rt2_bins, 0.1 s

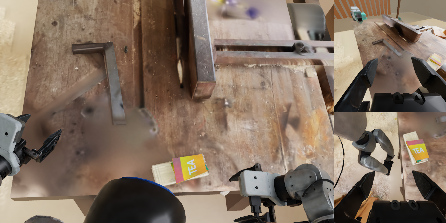R 206 -166 91, -22 60 -77, 95 30 -4, 81. L 200 258 184, 92 -20 -35, -19 -98 5, 70. Camera -19 -10 857, 44 5 -89, 29 -95 9

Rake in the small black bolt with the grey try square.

0 124 121 129 128 128 124 0 135 124 124 130 132 136 39
